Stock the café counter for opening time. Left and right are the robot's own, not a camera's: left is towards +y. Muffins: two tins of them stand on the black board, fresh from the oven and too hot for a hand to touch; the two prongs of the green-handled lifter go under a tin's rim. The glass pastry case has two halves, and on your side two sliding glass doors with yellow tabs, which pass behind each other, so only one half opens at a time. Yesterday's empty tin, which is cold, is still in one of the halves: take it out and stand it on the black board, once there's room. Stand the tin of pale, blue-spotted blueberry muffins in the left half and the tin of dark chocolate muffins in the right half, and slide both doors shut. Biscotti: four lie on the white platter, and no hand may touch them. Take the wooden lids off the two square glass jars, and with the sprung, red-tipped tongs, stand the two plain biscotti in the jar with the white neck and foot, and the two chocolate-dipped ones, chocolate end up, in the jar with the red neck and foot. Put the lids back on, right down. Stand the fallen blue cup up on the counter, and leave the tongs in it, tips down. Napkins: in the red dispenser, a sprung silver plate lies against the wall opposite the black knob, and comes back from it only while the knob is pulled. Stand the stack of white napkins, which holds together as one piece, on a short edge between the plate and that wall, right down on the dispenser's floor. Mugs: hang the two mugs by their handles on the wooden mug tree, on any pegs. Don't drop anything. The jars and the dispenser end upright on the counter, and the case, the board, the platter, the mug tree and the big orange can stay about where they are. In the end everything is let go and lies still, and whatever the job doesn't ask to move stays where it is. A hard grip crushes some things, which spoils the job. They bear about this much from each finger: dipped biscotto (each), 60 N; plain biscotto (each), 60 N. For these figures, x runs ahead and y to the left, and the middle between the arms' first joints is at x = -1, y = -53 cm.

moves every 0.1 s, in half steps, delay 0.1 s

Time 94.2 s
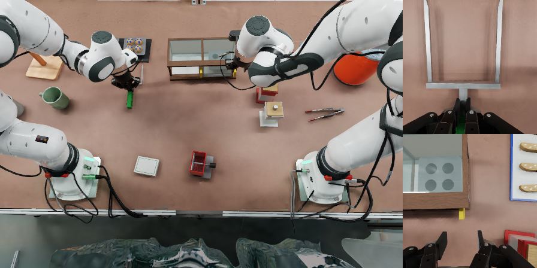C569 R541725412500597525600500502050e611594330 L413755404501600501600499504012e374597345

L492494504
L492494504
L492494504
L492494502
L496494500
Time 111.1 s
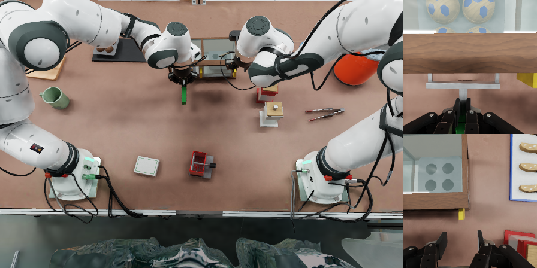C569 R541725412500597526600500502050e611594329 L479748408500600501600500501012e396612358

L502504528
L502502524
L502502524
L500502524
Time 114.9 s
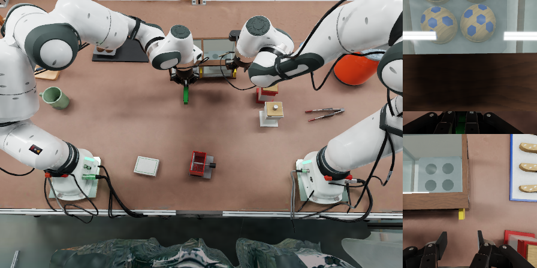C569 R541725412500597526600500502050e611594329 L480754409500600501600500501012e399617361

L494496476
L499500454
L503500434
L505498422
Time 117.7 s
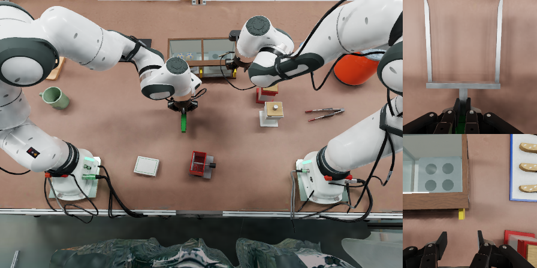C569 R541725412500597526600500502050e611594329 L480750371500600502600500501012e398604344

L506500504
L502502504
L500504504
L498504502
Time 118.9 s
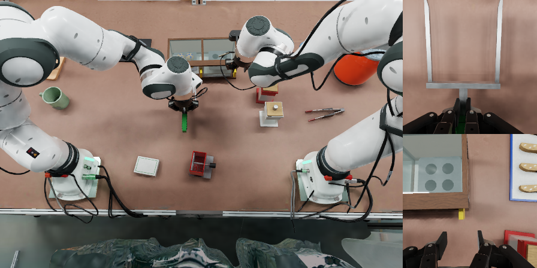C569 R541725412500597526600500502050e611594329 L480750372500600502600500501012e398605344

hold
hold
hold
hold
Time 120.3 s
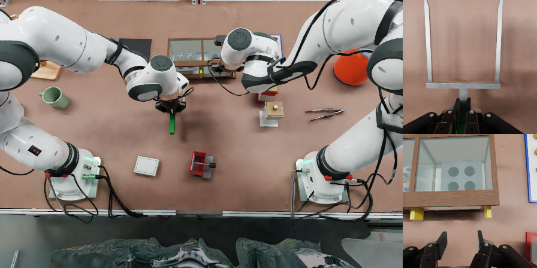C569 R525726410499594535600500502050e606596334 L465748368499600498600501502012e390598337

R416532509510500498500 L394468493508498498490
R408532509512500498500 L386468495506498498490
R420530509508500498500 L400472499508498498490
R422536511508500500500 L398474509510498500490
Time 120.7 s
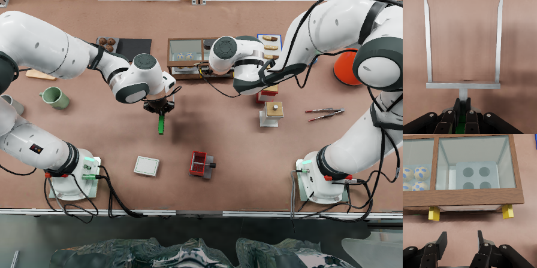C569 R515728410499592540600500502050e600600338 L453744367500600497600500502012e384594329

R424540515508500500500 L396476517510500500490
R420542517510500500500 L388476523510500500490
R432540515508498498500 L400480525510500500490
R450548523506498498500 L396480529510498500490
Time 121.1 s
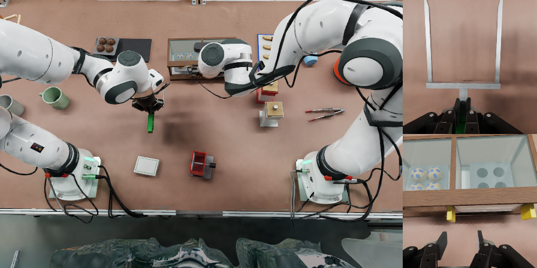C569 R504731410498590544600501502050e594604341 L441742369500600497600500502012e378591320

R468554530 L394480533508498500490
R482560540 L388480537508498502490
R486554534 L402482531508498502490
R484556532 L400482527508498502490
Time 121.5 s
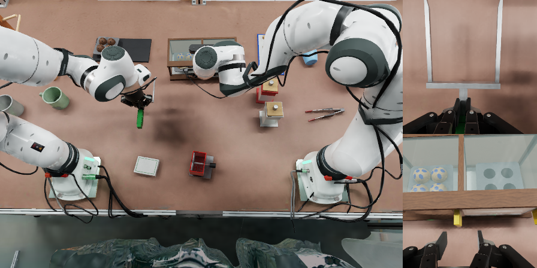C569 R502736414500589545600500502050e590608345 L429740374501600498600499502012e374590315

R480558530 L396480525506498502490
R480562532 L386480527506498502490
R480556528 L400480523506498504490
R480546518 L428484511506498504490
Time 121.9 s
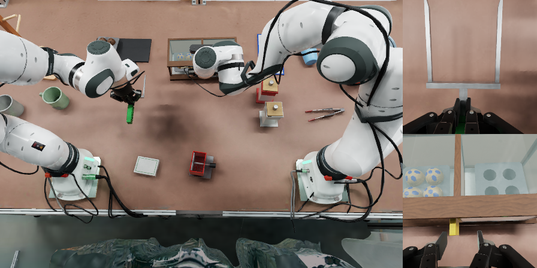C569 R503741418500589545600499501050e588611348 L418739379501600499600499502012e371589312

R480534510 L454488501
R480524504 L468492494
R482520502 L472494494
R458518503 L472494494
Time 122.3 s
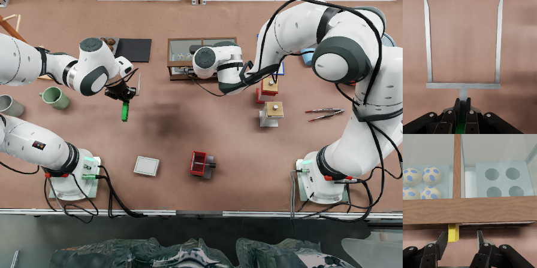C569 R502743419500589545600500502050e586614350 L416738380501600499600499503012e369589310

R434518501504498500500 L472494494
R416516501506498500500 L474494494
R408514503506500498500 L478494498
R408514505506502498500 L486496500
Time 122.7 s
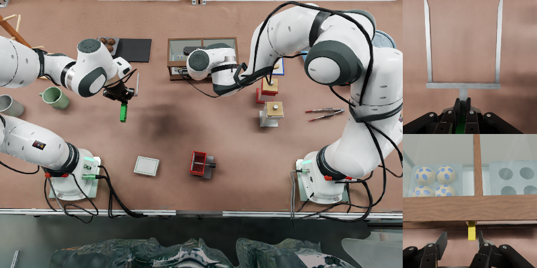C569 R494743418498589546600501503050e583617350 L413737379501600500600499503012e369589308

R408514505 L494498502
R408514505504502498500
R410514505
R410512503502502498500 L504504502
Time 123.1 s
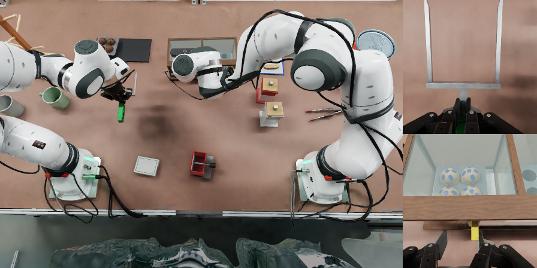C569 R481743418498587550600500504050e576623350 L412737379500600502600500503012e368589305

R414512501 L504504502
R438512501 L504504502
R446512501498502498500 L504504502
R454512501 L504504502
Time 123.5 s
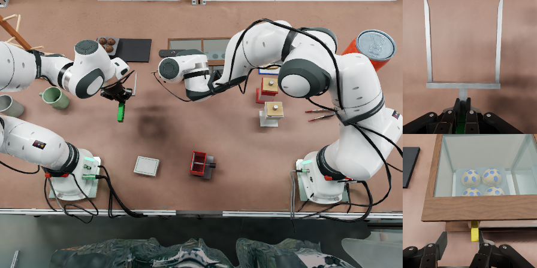C569 R469743419498585552600501503050e570630350 L411737379500600502600500502012e368589305

R456512499 L504504502
R466512498 L504504502
R470512496496498496500 L504504502
R474512496 L504502502
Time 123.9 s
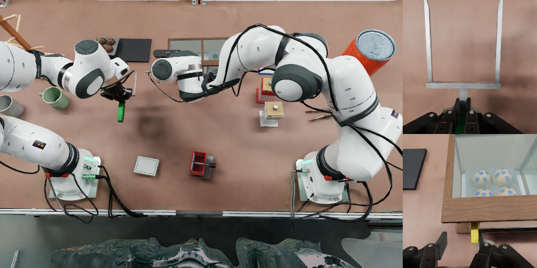C569 R463744419498585553600502502050e566635349 L411737379499600502600501502012e368589305

R476510494496498496500 L504502502
R476510494496498494500 L504500504
R476510494496498494500 L504500502
R476510494496498494500
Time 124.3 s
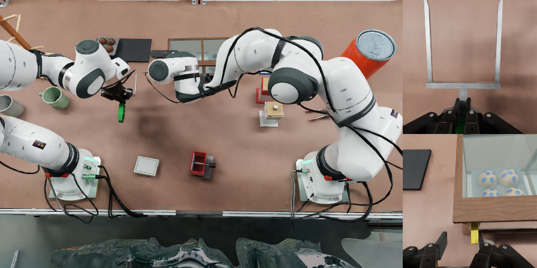C569 R460744419498584554600502502050e565637349 L412737379499600501600500503012e368589306

R480510494496498496500
R488510494494498496500
R492510494494498496500
R490510494494498498500
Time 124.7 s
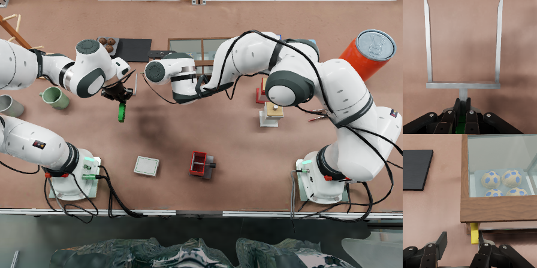C569 R459744419498584555600501502050e564639349 L412737379500600501600500503012e368589307

R490510494494498498500
R490510494494498498500
R490510494496498498500
R490508494
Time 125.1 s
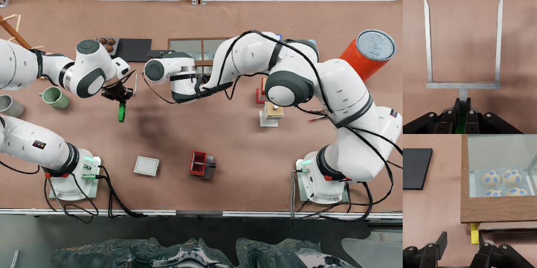C569 R459744419499584554600500501050e563640349 L412737379500600501600500503012e368589307

R490508494
R490508494
R504506490
R516502486
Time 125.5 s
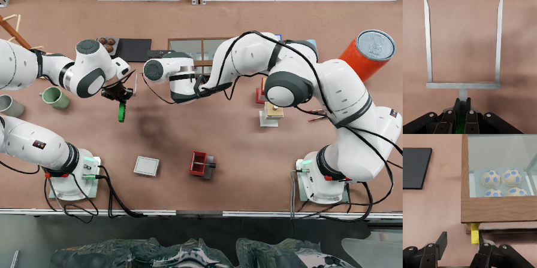C569 R459744419500585553600499501050e563640349 L412737379500600501600500503012e368589307

R530500482
R542498477
R542494477
R542488483
R544442469
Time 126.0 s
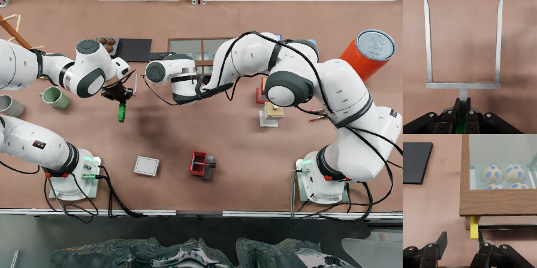C569 R459746417498585552600500503050e564639348 L412737379500600501600500503012e368589307

R543400455
R571396451498502500500
R601406451
R620432461494504496500
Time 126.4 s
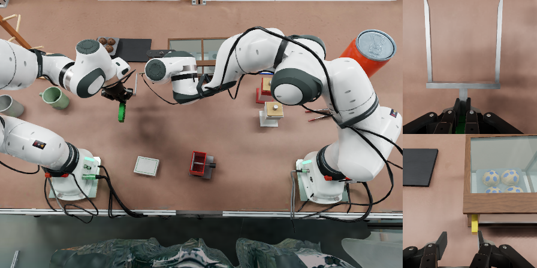C569 R460735413496585553600501505050e567631346 L412737379500600501600500503012e368589307

R638462470492506496500
R644482478492504498500
R646494482492504500500
R648496480492504500500
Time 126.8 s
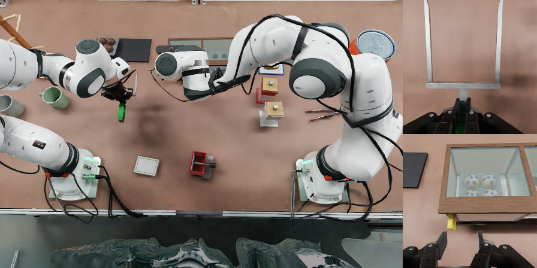C569 R474732413498586551600500504050e575620345 L412737379500600501600500503012e368589307

R648494480492504500500
R646488480492504500500
R646486480494504500500
R646486480494502498500
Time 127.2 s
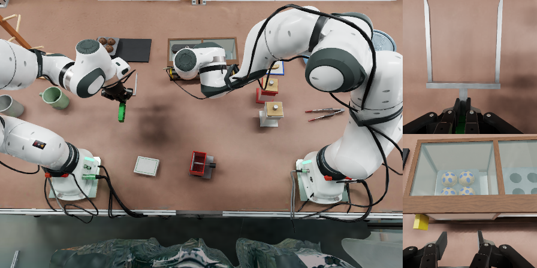C569 R487733414498588548600500504050e582613345 L412737379500600501600500503012e368589307

R646486478494502498500
R648488478494500498500
R648488480494500498500
R648488480494500498500
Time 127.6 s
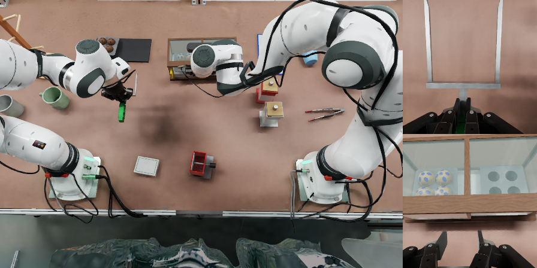C569 R501733414498589545600501503050e590607343 L412737379500600501600500503012e368589307

R648488480494500498500
R646488478494502498500
R646488476494502498500
R644492476492502498500
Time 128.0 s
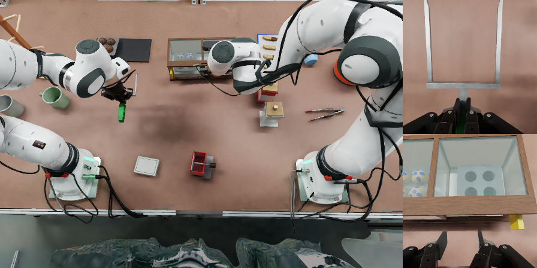C569 R519734415498591542600501503050e598602341 L412737379500600501600500503012e368589307

R644494478492502498500
R636498480494502498500
R610518491
R582536501
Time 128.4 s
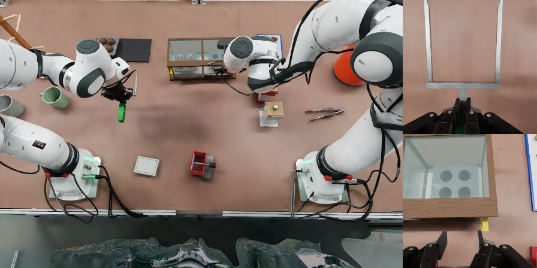C569 R532735417499592540600500503050e603600339 L412737379500600501600500503012e368589307

R556554509
R538570520
R526562512
R516546504
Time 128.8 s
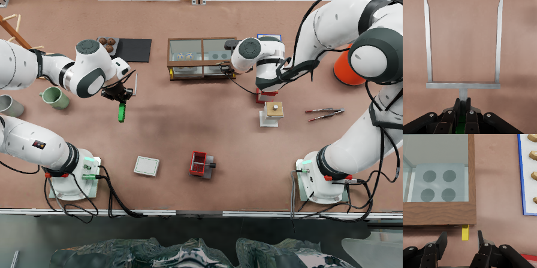C569 R539742421500592539600499503050e603601343 L412737379500600501600500503012e368589306

R510526496
R510508492
R486500488
R460498484
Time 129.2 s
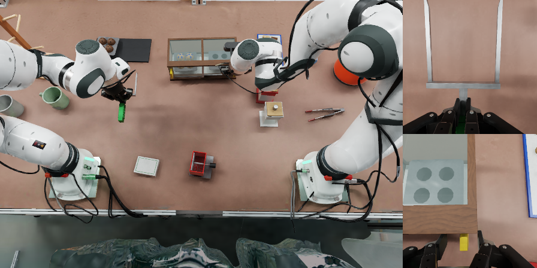C569 R538745422499592539600499503050e601604346 L412737379500600501600500503012e368589306

R434500483504502500500
R420504485
R414508487504502498500
R412510489
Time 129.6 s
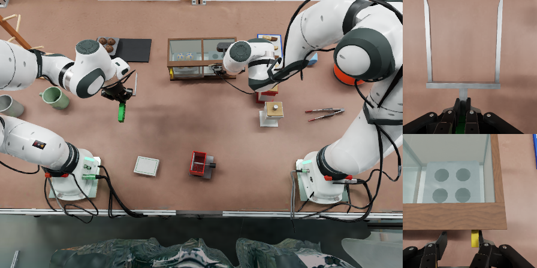C569 R528744421498591541600500504050e598605346 L412737379500600501600500503012e368589306

R414512491502504500500
R416512491
R422512491502506500500
R432512491500506498500
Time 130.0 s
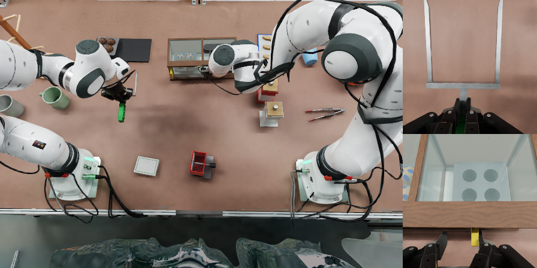C569 R514743420497590543600501505050e592609347 L412737379500600501600500503012e368589306

R444512493500506498500
R466512492498506498500
R474510492498506498500
R482510492498506498500
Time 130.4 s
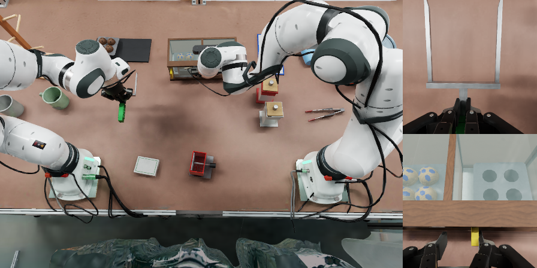C569 R504744420497589545600500505050e587612348 L412737379500600501600500503012e368589306

R484508492498506498500
R486506490498506498500
R486506490498506498500
R488506490498506498500
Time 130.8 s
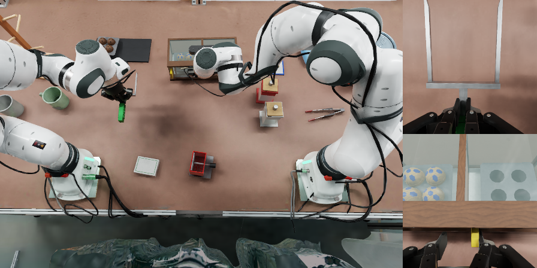C569 R501744420498589545600500505050e585614349 L412737379500600501600500503012e368589306

R488506490498506498500
R490506490498506500500
R492506490
R492506490
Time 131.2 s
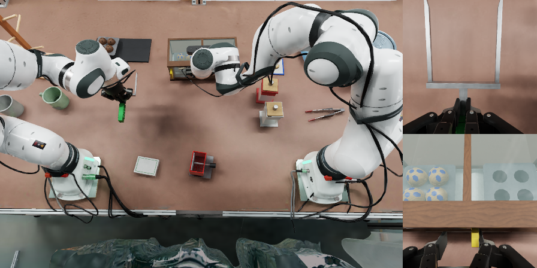C569 R499744420499589546600499504050e584615349 L412737379500600501600500503012e368589306

R492506490
R492506490
R492506490
R492506490
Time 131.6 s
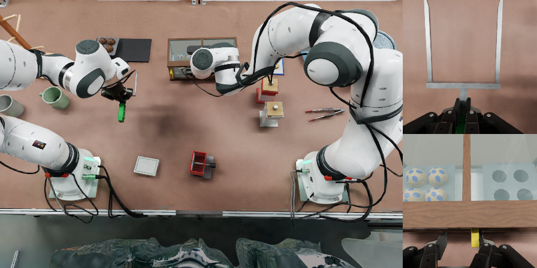C569 R499744420499589546600499503050e584615349 L412737379500600501600500503012e368589306

R492506490
R492506490
R500504488 L524484504
R508502484 L550466507
R518500482 L572450509
R518500482 L566452507
R526498480 L572450505
R536496476 L574452501
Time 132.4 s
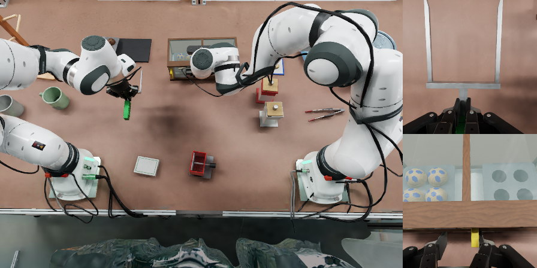C569 R499744420499589546600500503050e584615349 L421731380501600503600499502012e368589305

R544494473 L582448499
R544492475 L568458497
R544488481 L574462493
R542484485 L578466491
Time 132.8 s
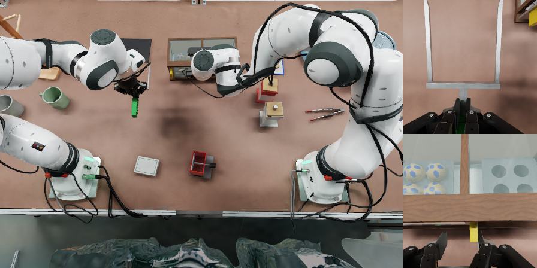C569 R500746419498589545600500503050e584615349 L430726380501600503600499503012e369590304

R540482490 L588466487
R538482490 L574476489494500502490
R540454480 L580484491494502502490
R540428468 L586492495492502502490
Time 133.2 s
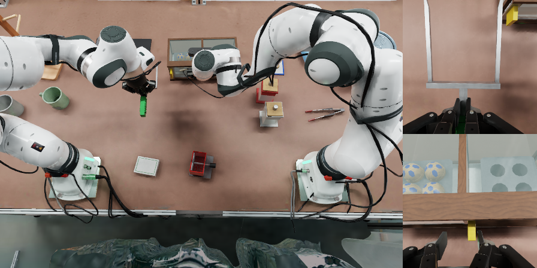C569 R500745418498589545600501503050e585614348 L441720378501600504600499503012e370590304

R537408456 L598496495492500504490
R533422452 L586500497492500504490
R557438457496498494500 L594504497490500502490
R584456465492498492500 L598508499490500502490
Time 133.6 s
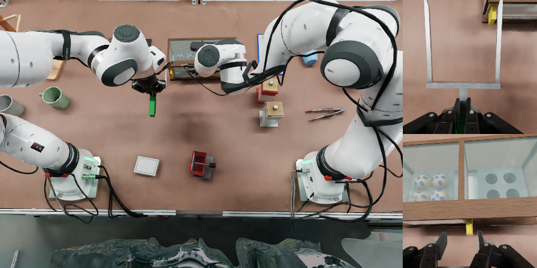C569 R502733416496589546600503502050e590607343 L451718377501600505600499502012e373590308

R602464471490498490500 L608510499490500502490
R590474477490498492500 L590510499492500502490
R592476477492498494500 L594516497490500502490
R594480477490498496500 L596520499492500504490
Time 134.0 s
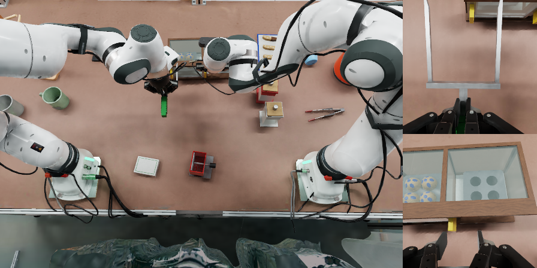C569 R513727415498590544600501501050e598601337 L464718376502600505600498502012e378591317

R604482477490496496500 L604522499492500504490
R588486479490496496500 L592520499490500502490
R592482481492496498500 L594526497490500502490
R594480479492496498500 L596532501490500502490
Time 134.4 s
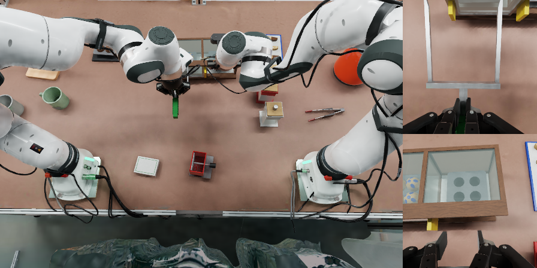C569 R524725415499591541600501501050e604597334 L474719375501600505600499502012e383593324

R602480479490496498500 L602536501492500502490
R588482481492496498500 L590532499492500502490
R590480481492496498500 L590538501492500502490
R594478481492496498500 L592544503492500502490
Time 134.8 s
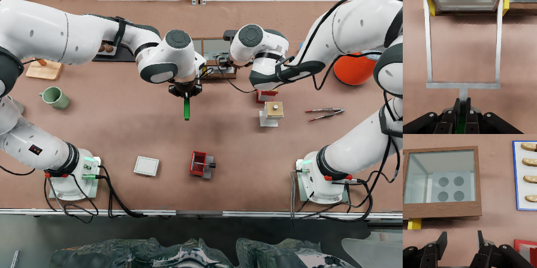C569 R536722415499593538600501501050e609594328 L486722374501600504600499501012e389596333

R602478483492496498500 L596548507494498504490
R586480485494498498500 L582544507494498504490
R590480487494498498500 L584550507494498504490
R592480485494498498500 L586556507494498502490
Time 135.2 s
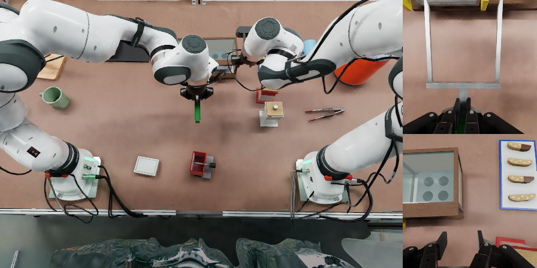C569 R549719415499594535600501501050e615591321 L498727373501600504600499501012e397603341

R600478485492496498500 L592560509494498502490
R586482485494496498500 L578552507494498502490
R588480485494496498500 L576560509494498504490
R592478483494496498500 L576566509496498504490
